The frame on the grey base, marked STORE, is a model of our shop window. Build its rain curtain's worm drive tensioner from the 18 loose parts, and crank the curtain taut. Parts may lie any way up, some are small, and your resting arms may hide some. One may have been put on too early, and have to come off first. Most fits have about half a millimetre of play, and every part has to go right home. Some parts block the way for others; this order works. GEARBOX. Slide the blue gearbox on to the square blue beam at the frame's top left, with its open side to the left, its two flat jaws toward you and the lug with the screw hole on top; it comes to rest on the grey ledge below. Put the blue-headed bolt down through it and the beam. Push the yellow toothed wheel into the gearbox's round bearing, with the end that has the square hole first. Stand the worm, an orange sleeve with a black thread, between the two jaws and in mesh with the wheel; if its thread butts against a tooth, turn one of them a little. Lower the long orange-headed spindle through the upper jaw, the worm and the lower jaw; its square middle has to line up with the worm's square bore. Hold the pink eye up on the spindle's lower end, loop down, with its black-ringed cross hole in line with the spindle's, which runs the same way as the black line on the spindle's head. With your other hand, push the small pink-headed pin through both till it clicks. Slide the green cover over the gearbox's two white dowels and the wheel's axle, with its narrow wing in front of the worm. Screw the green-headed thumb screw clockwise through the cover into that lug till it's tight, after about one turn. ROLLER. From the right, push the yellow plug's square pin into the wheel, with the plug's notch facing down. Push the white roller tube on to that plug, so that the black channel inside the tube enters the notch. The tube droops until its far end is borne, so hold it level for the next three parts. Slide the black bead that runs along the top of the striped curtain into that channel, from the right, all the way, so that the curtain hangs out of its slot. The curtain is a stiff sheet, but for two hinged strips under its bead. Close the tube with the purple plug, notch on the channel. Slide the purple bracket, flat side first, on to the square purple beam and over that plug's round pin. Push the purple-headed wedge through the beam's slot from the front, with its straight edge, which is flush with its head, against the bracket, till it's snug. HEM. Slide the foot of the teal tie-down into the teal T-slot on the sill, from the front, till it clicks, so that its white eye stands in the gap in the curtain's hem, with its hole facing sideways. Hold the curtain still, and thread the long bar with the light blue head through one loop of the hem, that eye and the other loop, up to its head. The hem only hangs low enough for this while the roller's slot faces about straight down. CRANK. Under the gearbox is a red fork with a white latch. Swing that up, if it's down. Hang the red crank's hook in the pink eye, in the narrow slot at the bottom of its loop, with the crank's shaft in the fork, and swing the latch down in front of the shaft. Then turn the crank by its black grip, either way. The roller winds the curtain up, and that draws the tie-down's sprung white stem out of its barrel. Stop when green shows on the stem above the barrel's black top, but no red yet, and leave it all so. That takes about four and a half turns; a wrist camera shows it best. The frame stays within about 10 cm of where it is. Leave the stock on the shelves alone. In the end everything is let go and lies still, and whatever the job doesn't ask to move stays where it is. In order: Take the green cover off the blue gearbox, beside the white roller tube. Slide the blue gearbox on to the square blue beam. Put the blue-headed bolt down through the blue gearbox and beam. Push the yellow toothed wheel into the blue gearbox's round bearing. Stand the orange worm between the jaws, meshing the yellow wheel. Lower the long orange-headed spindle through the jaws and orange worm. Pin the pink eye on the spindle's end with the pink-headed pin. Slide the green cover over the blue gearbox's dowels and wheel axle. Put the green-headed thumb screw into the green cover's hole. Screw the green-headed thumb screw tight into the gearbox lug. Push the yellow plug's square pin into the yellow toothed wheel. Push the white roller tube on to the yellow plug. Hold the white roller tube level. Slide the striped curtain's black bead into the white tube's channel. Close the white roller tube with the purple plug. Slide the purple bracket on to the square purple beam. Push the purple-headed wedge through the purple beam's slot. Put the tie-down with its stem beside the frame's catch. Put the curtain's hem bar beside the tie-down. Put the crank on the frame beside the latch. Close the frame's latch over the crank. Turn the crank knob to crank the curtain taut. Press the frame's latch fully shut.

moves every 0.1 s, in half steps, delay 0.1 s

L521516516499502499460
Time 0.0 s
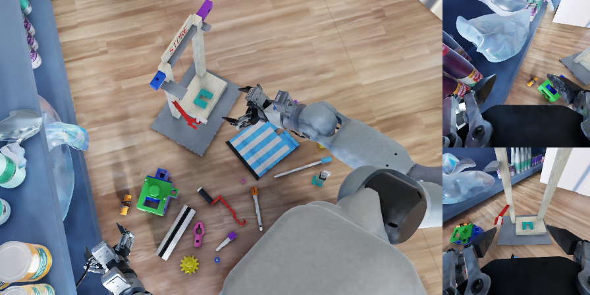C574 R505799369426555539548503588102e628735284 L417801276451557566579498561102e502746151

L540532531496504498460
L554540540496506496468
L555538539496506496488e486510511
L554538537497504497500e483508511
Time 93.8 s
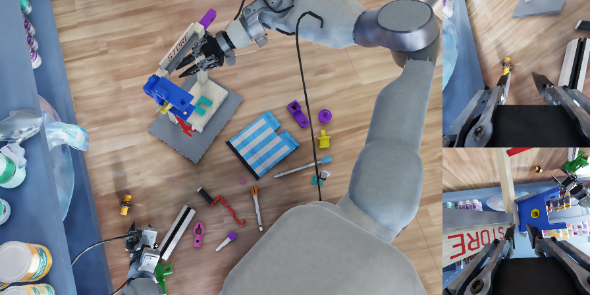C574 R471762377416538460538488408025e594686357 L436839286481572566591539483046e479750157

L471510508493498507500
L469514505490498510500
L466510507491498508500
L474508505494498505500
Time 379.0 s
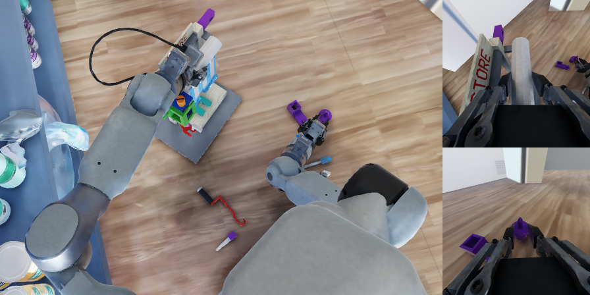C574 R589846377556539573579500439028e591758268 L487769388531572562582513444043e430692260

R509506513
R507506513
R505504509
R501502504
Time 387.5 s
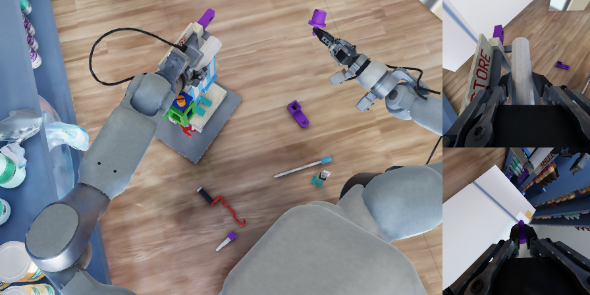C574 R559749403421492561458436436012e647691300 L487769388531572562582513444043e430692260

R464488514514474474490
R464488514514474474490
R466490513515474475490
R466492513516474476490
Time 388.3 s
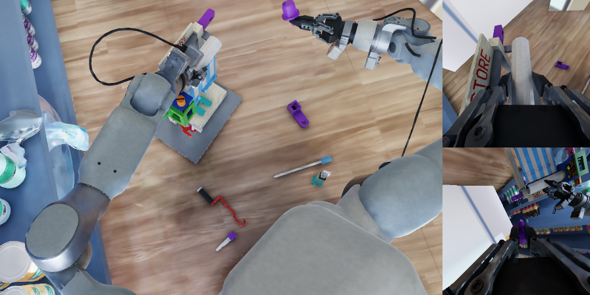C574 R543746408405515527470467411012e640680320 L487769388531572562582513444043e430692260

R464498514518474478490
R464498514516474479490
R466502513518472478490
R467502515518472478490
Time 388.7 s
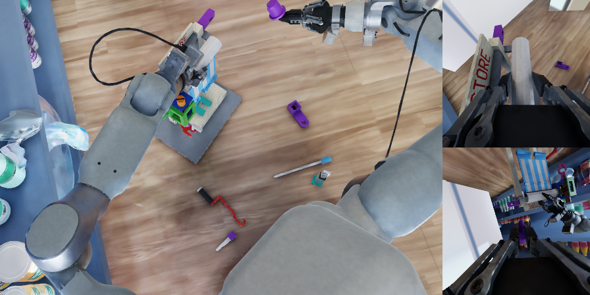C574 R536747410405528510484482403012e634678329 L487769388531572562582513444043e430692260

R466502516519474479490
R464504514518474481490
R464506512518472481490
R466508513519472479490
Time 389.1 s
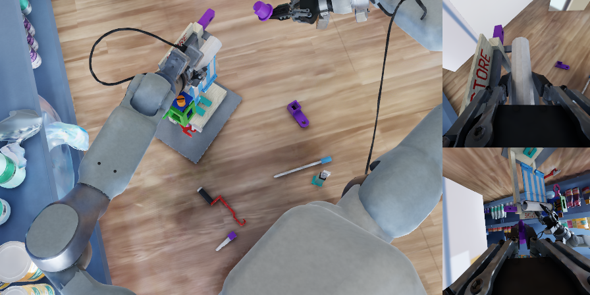C574 R529748411409542496503495400012e625675339 L487769388531572562582513444043e430692260

R467508512519472479490
R467510512518472481490
R467512512519472482490
R469518510519472479490e448498535
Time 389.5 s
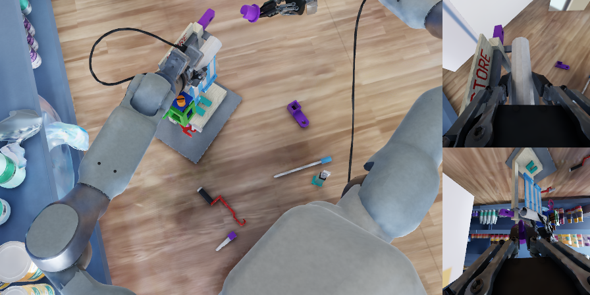C574 R521750413418555485523507403012e614672347 L487769388531572562582513444043e430692260

R473524506518472478490e448500532
R469516508515474483490
R476516506513478488490
R484516507512484489490
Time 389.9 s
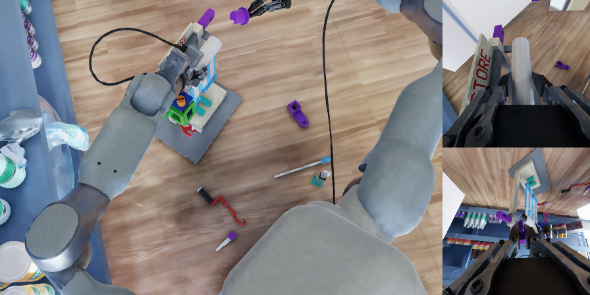C574 R515754415429567478542514410012e605671353 L487769388531572562582513444043e430692260

R496512501506492492490
R494510500504492493490
R493510501504490493490
R489510500506488492490
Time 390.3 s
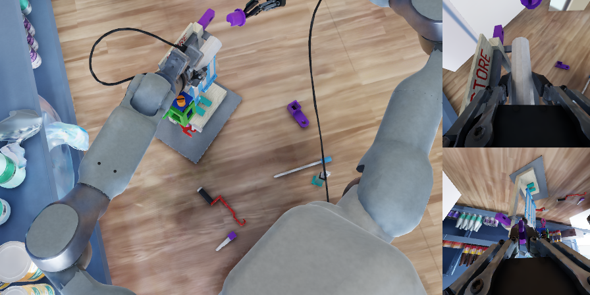C574 R513756415435572476549515414012e599670356 L487769388531572562582513444043e430692260

R493514501506488492490
R493512501507488493490
R494510500506492495490
R500506500
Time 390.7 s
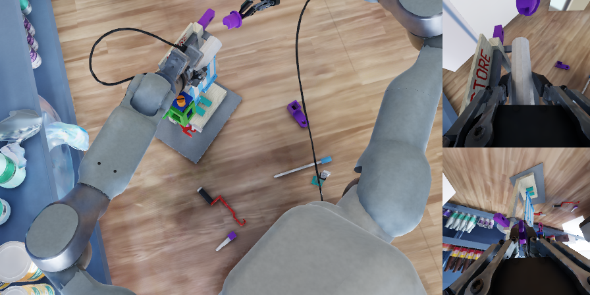C574 R512758415440576475556517419012e595669358 L487769388531572562582513444043e430692260

hold
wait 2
R490514501506488492490
R477526502513476485490
R470530500516472482490
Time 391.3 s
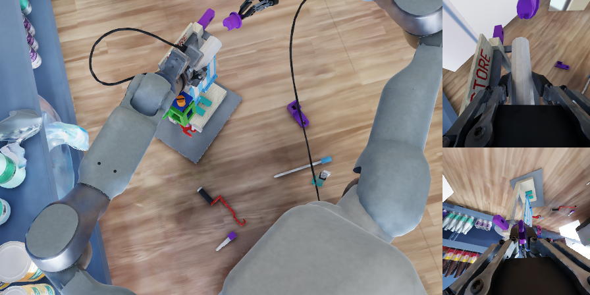C574 R509760415447580474563517425012e590669359 L487769388531572562582513444043e430692260

R482528501513478485490
R490526501510482488490
R496516501504490493490
R496512501503492494490
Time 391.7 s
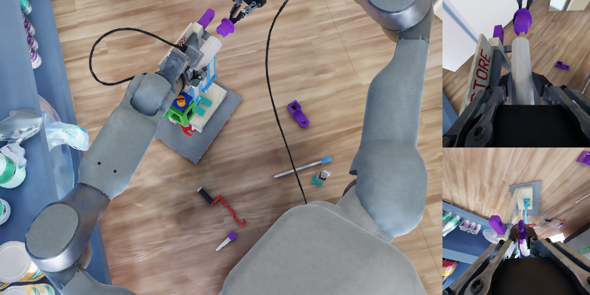C574 R506765415457586474574517435012e581668361 L487769388531572562582513444043e430692260

R497514503504492493490
R493516498506490492490
R493516498507490493490e489508502
R494514500506490495490e489510502
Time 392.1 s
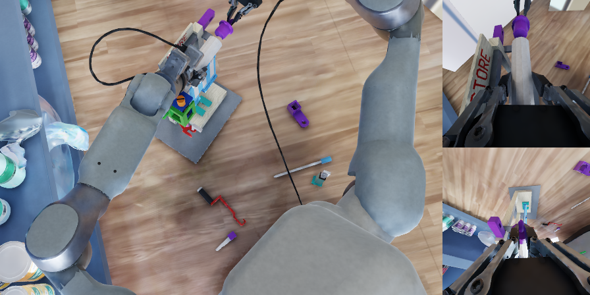C574 R506768416464590475579515441012e577668362 L487769388531572562582513444043e430692260

R487512498504492496490
R494508500503496497490
hold
hold
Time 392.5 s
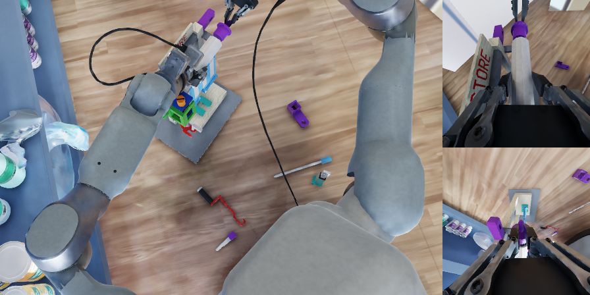C574 R504769416466591476581515444012e576669362 L487769388531572562582513444043e430692260

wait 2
R497502491
R492504486499498501490
R491500487
R492500491
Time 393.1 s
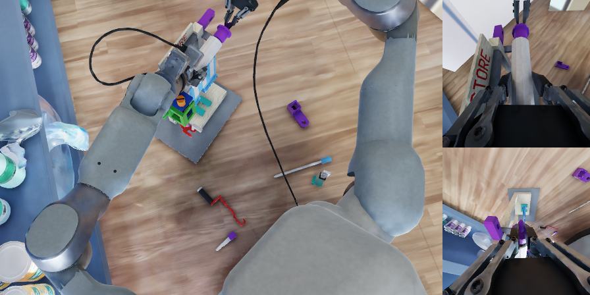C574 R503769414466591475582515444012e577669362 L487769388531572562582513444043e430692260

R492500491
R493498493
R493496493
R492496491
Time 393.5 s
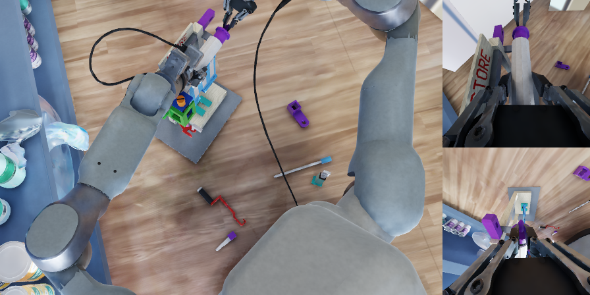C574 R503770413466591475581515444012e577669362 L487769388531572562582513444043e430692260

R489496488
R486498485e510506499
R486498483e510506499
R485498484
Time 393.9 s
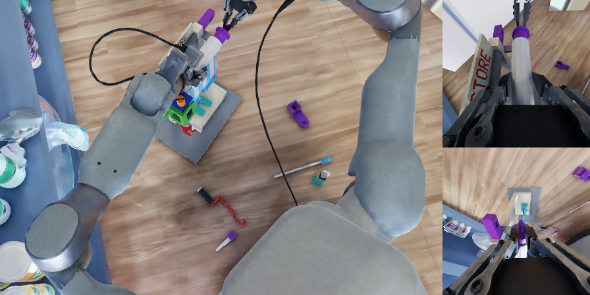C574 R503770413466591476581515443012e578669362 L487769388531572562582513444043e430692260

R485498484
R485498484
R485498484
R485498484
R485498484
R485496484
R485496484
R485498484
R485498484
R485498484
R485498484
R485498484
R489498488
R493498493499498501490
R496500496
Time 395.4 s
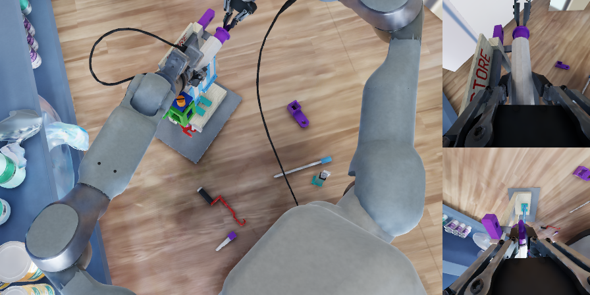C574 R503770413466591476581515443012e579669362 L487769388531572562582513444043e430692260

R499500499
R503500503499500499490
R504502504
hold
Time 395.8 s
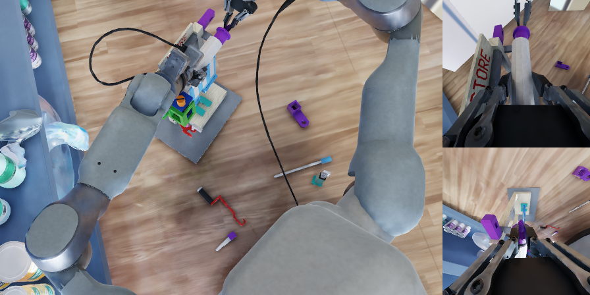C574 R503770413467591476581515443012e578670362 L487769388531572562582513444043e430692260

hold
hold
hold
R497496500500498503490
R493492501
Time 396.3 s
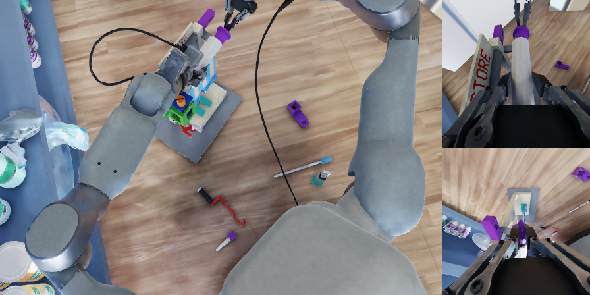C574 R503770413466591476581515444012e578670362 L487769388531572562582513444043e430692260

R493494498
R493498496
R493498493
R495498494
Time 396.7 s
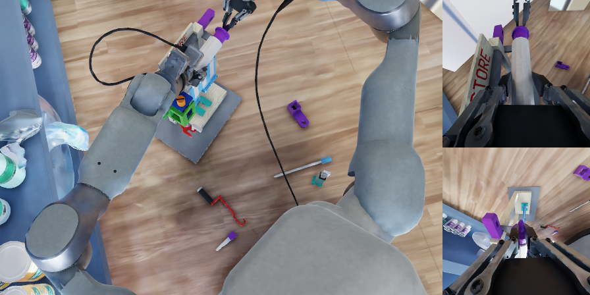C574 R502769412466591475581515444012e578670362 L487769388531572562582513444043e430692260

R495498494
R496498493
R495500491
R496500493
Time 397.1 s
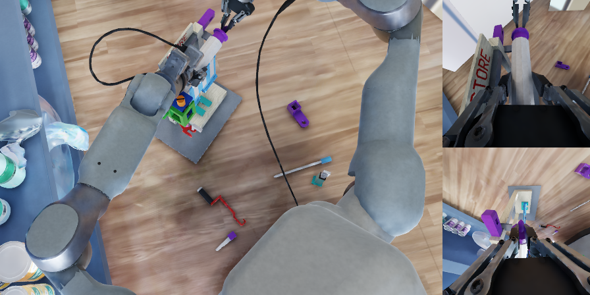C574 R501769411466591475581516444012e579669362 L487769388531572562582513444043e430692260

R497500497
hold
hold
hold
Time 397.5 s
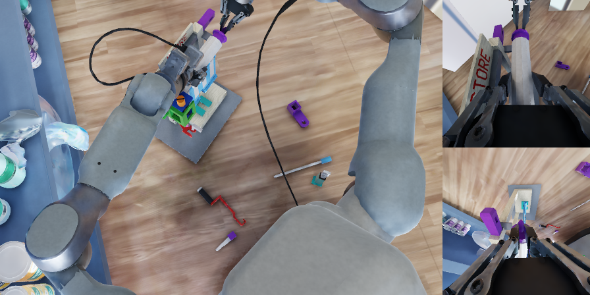C574 R500769410466591475581516444012e579669362 L487769388531572562582513444043e430692260

R497500494
R493500490
R489500486
R491500487
R493500490
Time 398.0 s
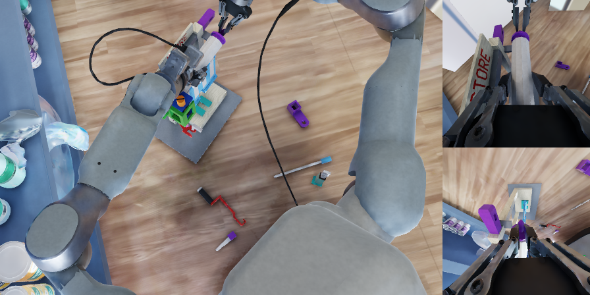C574 R499769408466591475581515444012e580669362 L487769388531572562582513444043e430692260

R493500490
R492500488
R493500490
R497500494
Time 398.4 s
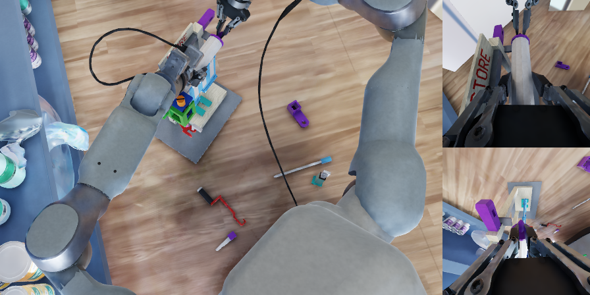C574 R498769407466591476581516444012e580668361 L487769388531572562582513444043e430692260

R499498496
R497500497
R497500497
R497500497
R497500497
R497500497
R497500497
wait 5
R499500499500498503514
R499500499500498503512
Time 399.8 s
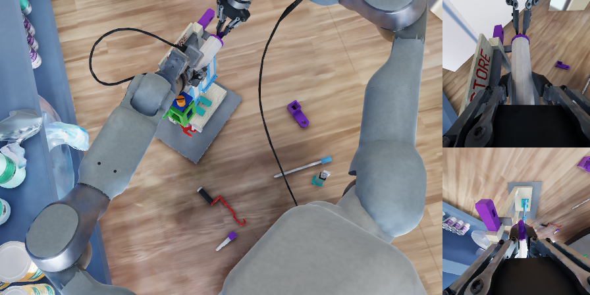C574 R498769407465591475582516444013e580668361 L487769388531572562582513444043e430692260

R500500500500500500510
R505500506
R505500506
R504498504
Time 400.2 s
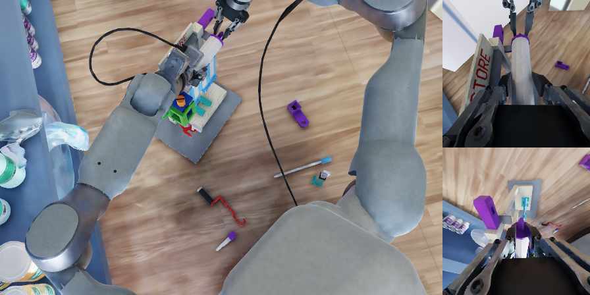C574 R497769406465590475582516445022e580668361 L487769388531572562582513444043e430692260

R504500504
R503500503
hold
hold
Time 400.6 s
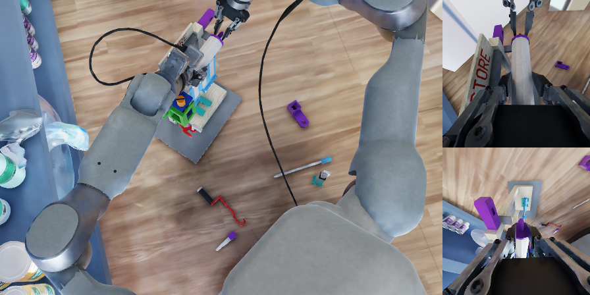C574 R498769406465591475582516445022e580668361 L487769388531572562582513444043e430692260

hold
hold
R508478506500500500535
R518454513500500500535
R519440518501502501526
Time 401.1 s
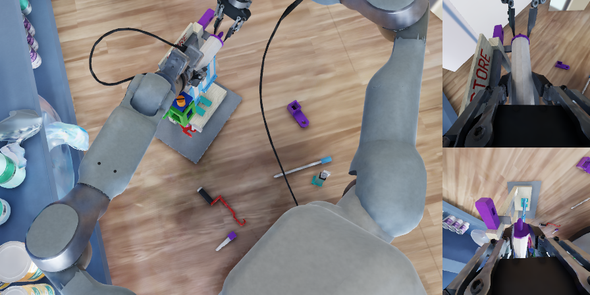C574 R500766407466591475582515445050e582667361 L487769388531572562582513444043e430692260

R516438517501502501508
R515460510495512510500
R510478507491524520500
R518492505488532522500
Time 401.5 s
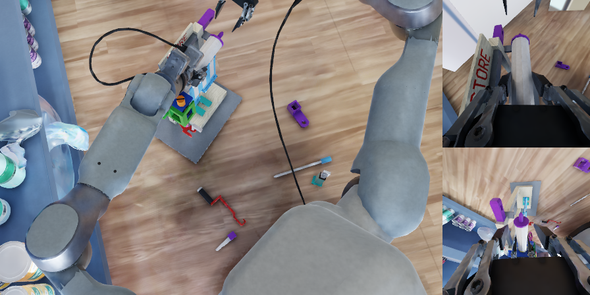C574 R503757411458588477575520437057e589666359 L487769388531572562582513444043e430692260

R514494500488530522500
R511492498488528522500
R513492496488530522500
R514496498488530522500
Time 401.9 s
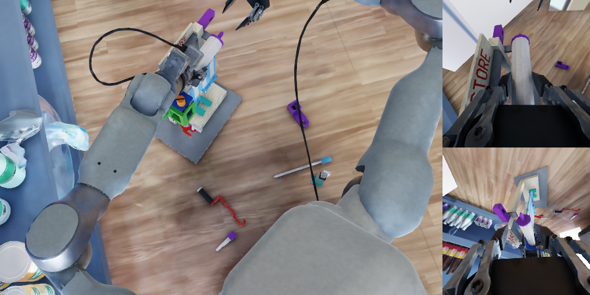C574 R506755412439577482555525420057e602669354 L487769388531572562582513444043e430692260

R517498495487530521500
R516500493488530519500
R514498495488530519500
R514498492487528521500
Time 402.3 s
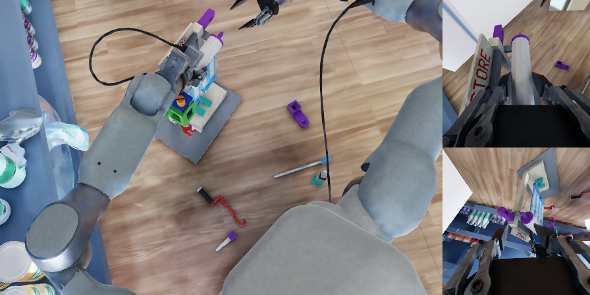C574 R510754412425566492532524408057e613672348 L487769388531572562582513444043e430692260

R516498493487530521500
R519504494487530518500
R519506491485530517500
R519506491484530518500
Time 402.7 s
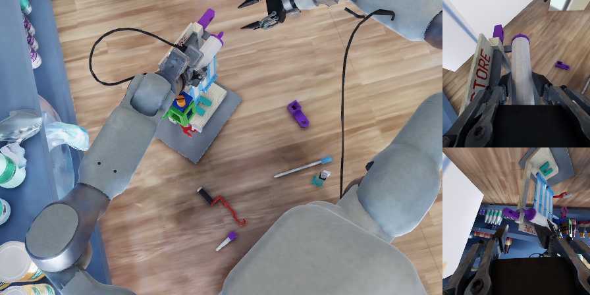C574 R513753413416554504507518402057e623674341 L487769388531572562582513444043e430692260

R520508489485530519500
R520510489485530519500
R519510488484530518500
R519510488484530518500
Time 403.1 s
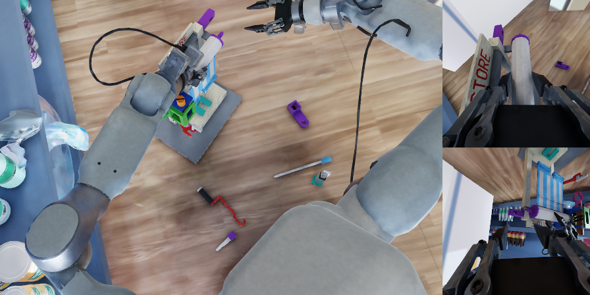C574 R518754413412543519482508402057e630675334 L487769388531572562582513444043e430692260

R520512486484528518500
R522514485483528516500
R522514488483530516500
R520512486483530516500e512488483
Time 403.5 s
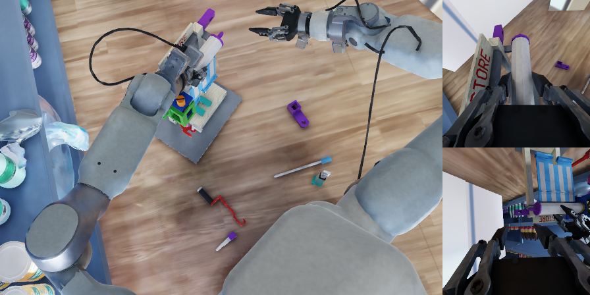C574 R523755413413535535461493408057e634675329 L487769388531572562582513444043e430692260

R520516484483528516500e509486489
R522518482481528515500
R523520484480530516500
R523518484481528518500
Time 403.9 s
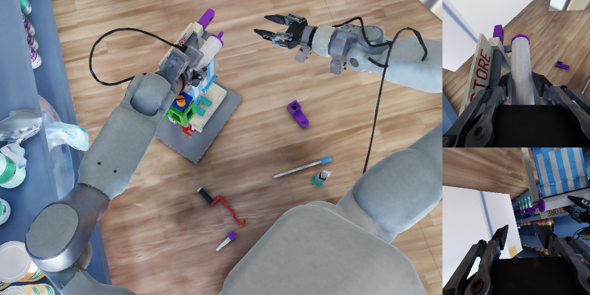C574 R528758411418530550443476421057e636674326 L487769388531572562582513444043e430692260

R522518482481528515500
R525522485480528516500
R522520482478528518500
R523524484478528515500
